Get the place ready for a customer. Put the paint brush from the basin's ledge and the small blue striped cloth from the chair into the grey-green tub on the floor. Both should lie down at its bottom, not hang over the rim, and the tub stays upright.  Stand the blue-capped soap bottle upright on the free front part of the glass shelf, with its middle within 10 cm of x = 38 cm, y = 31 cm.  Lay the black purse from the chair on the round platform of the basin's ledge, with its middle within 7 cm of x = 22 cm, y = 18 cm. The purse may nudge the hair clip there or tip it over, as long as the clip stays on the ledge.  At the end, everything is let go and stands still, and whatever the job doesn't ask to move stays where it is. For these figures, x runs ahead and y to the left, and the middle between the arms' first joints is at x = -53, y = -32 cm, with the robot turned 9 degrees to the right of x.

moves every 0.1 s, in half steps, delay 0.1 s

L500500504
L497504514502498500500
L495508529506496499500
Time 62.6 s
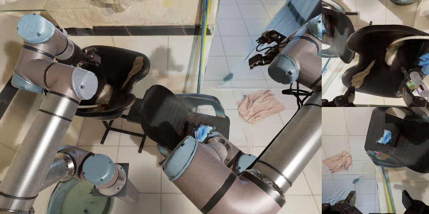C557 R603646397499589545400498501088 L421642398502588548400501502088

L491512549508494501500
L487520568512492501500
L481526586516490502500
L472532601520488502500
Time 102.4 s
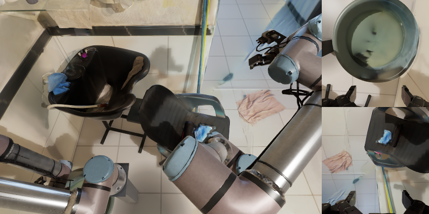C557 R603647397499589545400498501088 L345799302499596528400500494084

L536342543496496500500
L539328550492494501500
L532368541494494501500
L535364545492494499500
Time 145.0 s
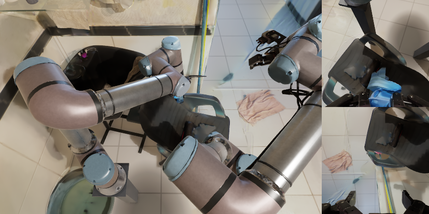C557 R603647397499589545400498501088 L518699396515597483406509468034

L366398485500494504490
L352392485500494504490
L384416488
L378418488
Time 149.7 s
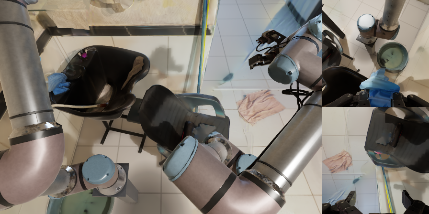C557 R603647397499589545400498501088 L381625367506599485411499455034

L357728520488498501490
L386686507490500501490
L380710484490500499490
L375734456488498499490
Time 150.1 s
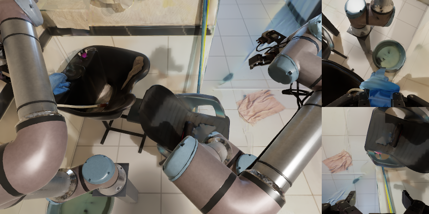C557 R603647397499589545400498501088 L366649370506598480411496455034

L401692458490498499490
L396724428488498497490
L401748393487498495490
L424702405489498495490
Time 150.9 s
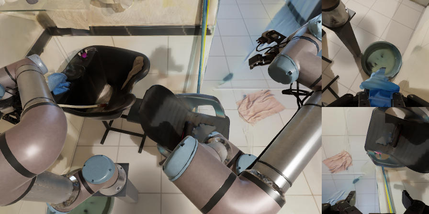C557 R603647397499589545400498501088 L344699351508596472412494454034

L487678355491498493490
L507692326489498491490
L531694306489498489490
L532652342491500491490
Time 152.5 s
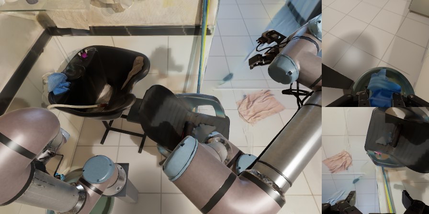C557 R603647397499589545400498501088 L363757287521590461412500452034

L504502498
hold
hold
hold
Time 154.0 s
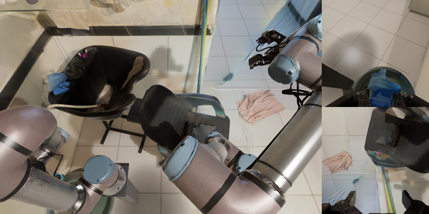C557 R603647397499589545400498501088 L361760289521590461412500452034

L410586545
L400610548504502502490
L395636551
L392662549
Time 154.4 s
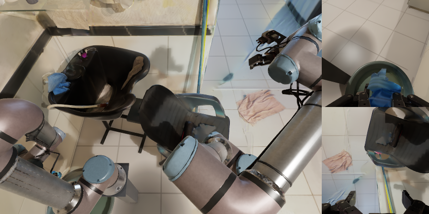C557 R603647397499589545400498501088 L350771294520590462412500453034

L396690547
L404716540504502502490
L417740531
L436760521
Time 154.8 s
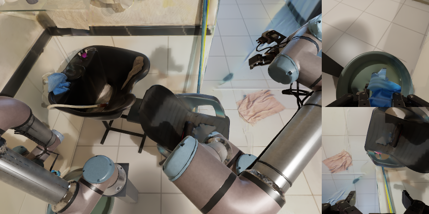C557 R603647397499589545400498501088 L337794300520591463411500453034

L457706510
L476716502502502502490
L493730491
L512754481504502502490
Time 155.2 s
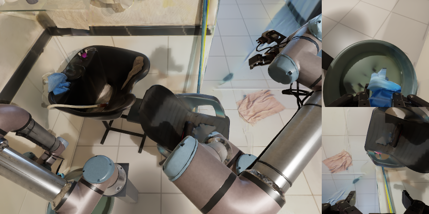C557 R603647397499589545400498501088 L332821301519591464411500454034

L516704480
L533714473
L553720463
L574736454502502502490
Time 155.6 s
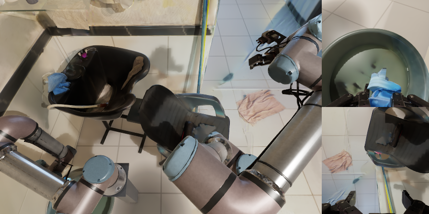C557 R603647397499589545400498501088 L334848298518592465411501455034

L564686461
L578684454
L589678449
L603678441502502502490
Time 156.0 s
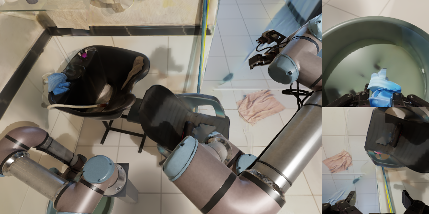C557 R603647397499589545400498501088 L343872293518592466411500455034

L612672438
L612654438
L605630445
L588602453
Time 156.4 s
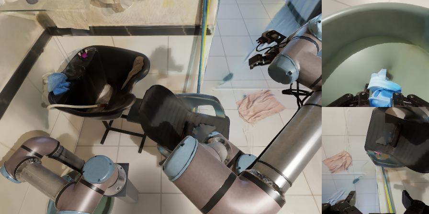C557 R603647397499589545400498501088 L356892286517593466410500456034

L567574465
L542546478
L525526487
L511514493
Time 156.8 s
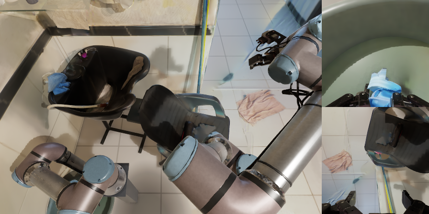C557 R603647397499589545400498501088 L364901282517593466410500456034

L506506497
L502504498
hold
hold
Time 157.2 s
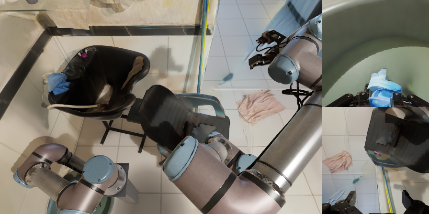C557 R603647397499589545400498501088 L364902281517593466410500456034

L500512500
L500524500
L500534500
L500542500
L500546500
L500544500
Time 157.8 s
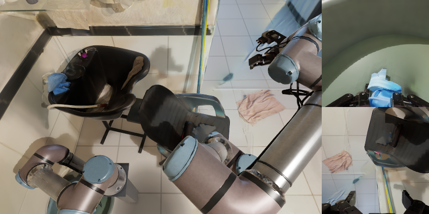C557 R603647397499589545400498501088 L364906281517593466410500456034

L500542500
L502538500
L502534500
L502530500
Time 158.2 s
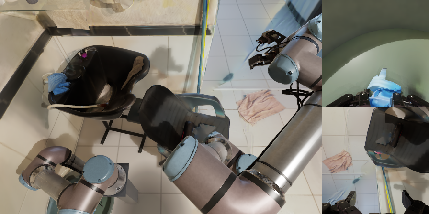C557 R603647397499589545400498501088 L364911281517593466410500456034

L500526500
L500522500
L500514500500500500540
L500510500500500500540
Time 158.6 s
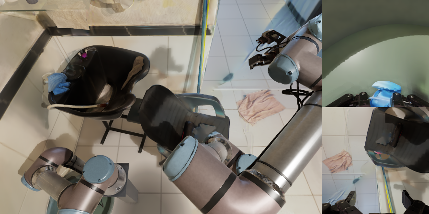C557 R603647397499589545400498501088 L364914281517593466410500456034

L500504500500500500540
L500502500500500500540
L500500500500500500540
L500500500500500500532
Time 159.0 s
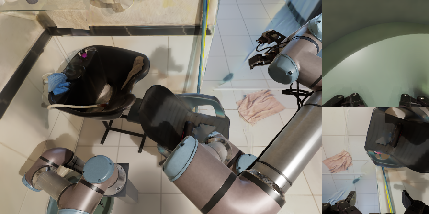C557 R603647397499589545400498501088 L364915281516593466410500456071

L500500500500500500517
L500500500500500500514
L500500500500500500508
hold
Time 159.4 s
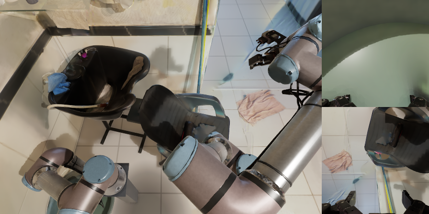C557 R603647397499589545400498501088 L364915281516593466410500456088

hold
hold
hold
hold
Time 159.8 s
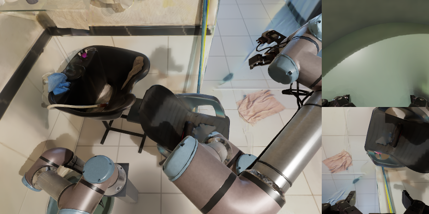C557 R603647397499589545400498501088 L364915281516593466410500456088

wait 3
L494462503
L489424507
L481378510
L473344515
L471322515
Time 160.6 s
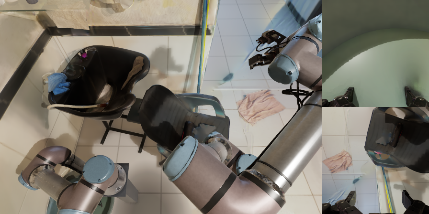C557 R603647397499589545400498501088 L363905282517593466410500456088

L477358512
L477350512
L477344514
L474328517
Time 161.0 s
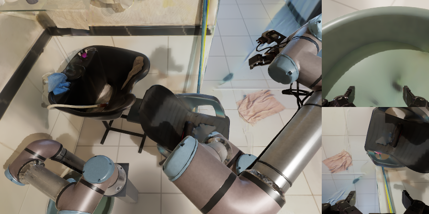C557 R603647397499589545400498501088 L360886283517593466410500456088

L472314519
L480354516
L482350516
L484346520
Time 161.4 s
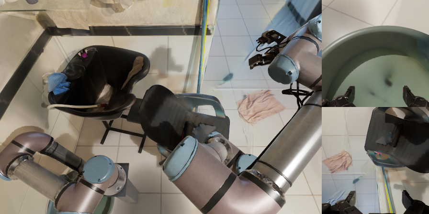C557 R603647397499589545400498501088 L357866285516593466410500456088

L482330524
L483316528
L488356523
L488352525
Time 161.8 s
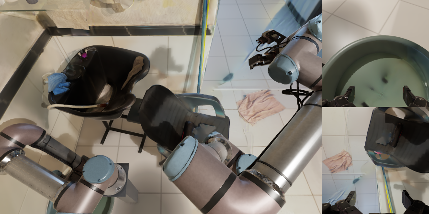C557 R603647397499589545400498501088 L354846288516593466410500456088

L491346529
L491330533
L492316539
L495356531
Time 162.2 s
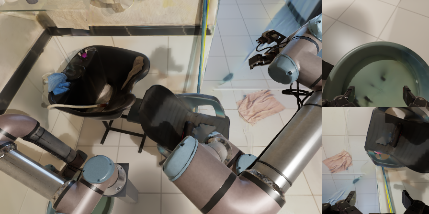C557 R603647397499589545400498501088 L353828292516593466410500456088

L497352534
L500348536
L500332544
L503320550502500500500
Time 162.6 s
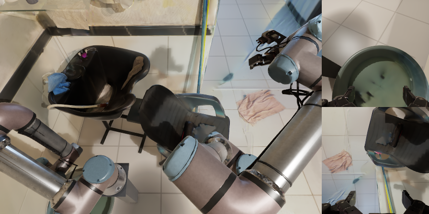C557 R603647397499589545400498501088 L352809296516593466410500456088

L504360540
L506356542
L511352545504502502500
L511336553506502503500
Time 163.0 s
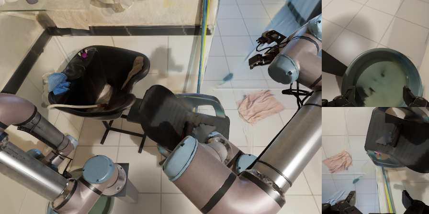C557 R603647397499589545400498501088 L352791301516593467410500456088

L516324563509504505500
L515364549506504503500
L517362553508504503500
L522358558511506505500
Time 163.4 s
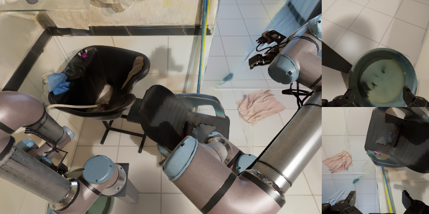C557 R603647397499589545400498501088 L353772308514594469410500457088

L525344568513506507500
L532334579517508506500
L528370561513506507500
L529368567517508506500
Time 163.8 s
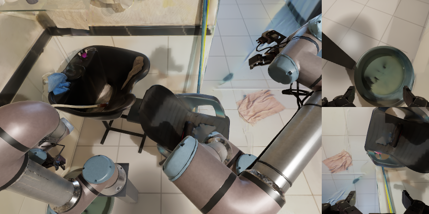C557 R603647397499589545400498501088 L356753316511596474408500460088

L533366573519508508500
L538352583521510508500
L546344594523512510500
L538378575519508506500
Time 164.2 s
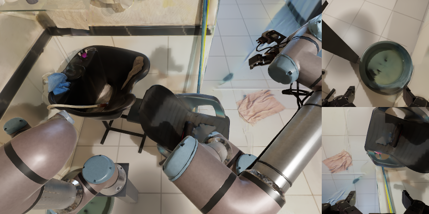C557 R603647397499589545400498501088 L360737325507598481407500463088

L542376578519508506500
L551376583517508506500
L560366594517508506500
L571362605517508506500
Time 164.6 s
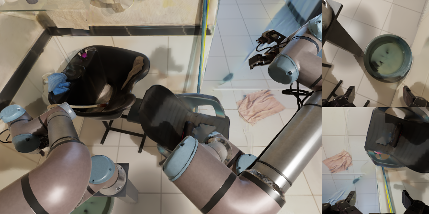C557 R603647397499589545400498501088 L365722335504599488406500466088

L559392583513506505500
L565394586510506503500
L573396591508504501500
L587392604508504501500
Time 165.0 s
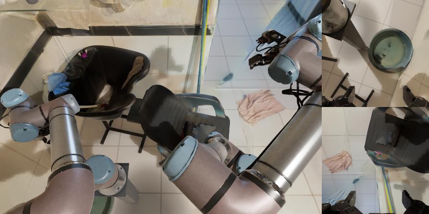C557 R603647397499589545400498501088 L373708346501600493405499469088

L600388615506502501500
L581414590
L588416592
L596416591
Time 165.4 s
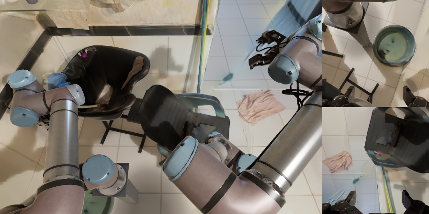C557 R603647397499589545400498501088 L383696358501600496405499469088

L609408600500504500500
L623400602500506502500
L598422577
L606420576502506502500
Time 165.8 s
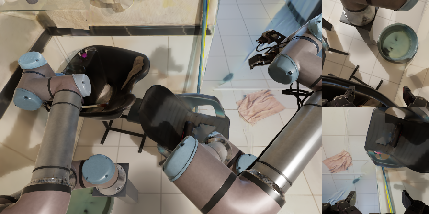C557 R603647397499589545400498501088 L396685370500600496404499471088

L614416571502508502500
L626408574502508504500
L640400574502512504500
L612422557502510504500
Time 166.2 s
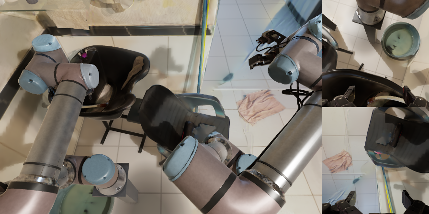C557 R603647397499589545400498501088 L409675379499600497403498474088

L616420555502510504500
L622418556502510504500
L635410561505512506500
L645402566505514506500
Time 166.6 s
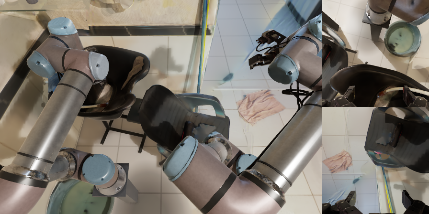C557 R603647397499589545400498501088 L423665386497600498402497478088

L616424551502510504500
L618422552502512504500
L584444536502508504500
L559460526502506502500
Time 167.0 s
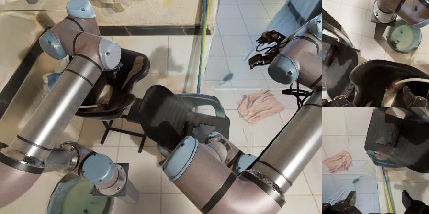C557 R603647397499589545400498501088 L438655393495600499402495483088

L536476515
L519488506
L510494503
L504498502
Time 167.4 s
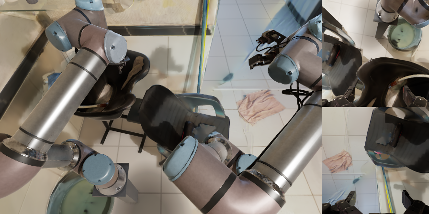C557 R603647397499589545400498501088 L442653395495600500401495484088

hold
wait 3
L505504506
L524514522498502500500
L553534549496504500500
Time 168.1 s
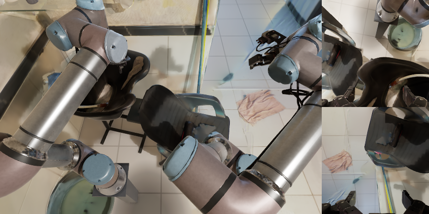C557 R603647397499589545400498501088 L443653395495600500401495484088

L590558577494508499500
L631588605494512499500
L670622628492516499500
L643604602494514499500
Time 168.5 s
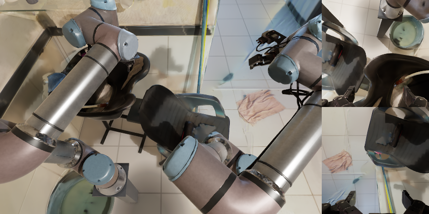C557 R603647397499589545400498501088 L455660405495600498401495488088

L668634608492516499500
L696668609490518499500
L661642586492514499500
L692682585490516499500
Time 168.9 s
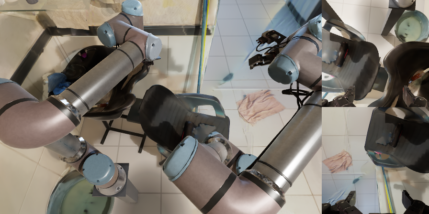C557 R603647397499589545400498501088 L475677419495600495400495495088

L643640558492512499500
L675688557490516499500
L633646539492512499500
L668700535490516499500
